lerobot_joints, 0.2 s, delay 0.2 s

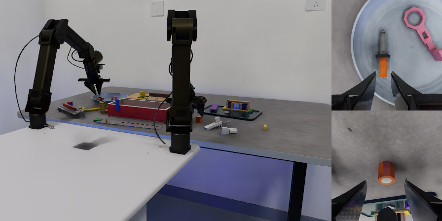R joints 23 84 45 -29 24 -133, 314 -254 47, 43 -25 -87, 49 87 -1, 49. L joints 6 113 84 -39 -2 -4, 450 354 56, 34 6 -94, 18 -98 0, 20. Camera -817 -631 371, 88 40 -26, 41 -91 -1
{"right_j1.pos": 23.2, "right_j2.pos": 84.4, "right_j3.pos": 45.4, "right_j4.pos": -28.9, "right_j5.pos": 23.9, "right_j6.pos": -133.2, "right_grip.pos": 58, "left_j1.pos": 6.1, "left_j2.pos": 112.8, "left_j3.pos": 84.1, "left_j4.pos": -39.3, "left_j5.pos": -1.7, "left_j6.pos": -4.4, "left_grip.pos": 23}

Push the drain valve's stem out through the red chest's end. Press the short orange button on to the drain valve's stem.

{"right_j1.pos": 22.2, "right_j2.pos": 87.5, "right_j3.pos": 44.1, "right_j4.pos": -23.4, "right_j5.pos": 24.0, "right_j6.pos": -133.8, "right_grip.pos": 59, "left_j1.pos": 6.6, "left_j2.pos": 114.5, "left_j3.pos": 81.7, "left_j4.pos": -34.4, "left_j5.pos": -1.2, "left_j6.pos": -3.5, "left_grip.pos": 24}
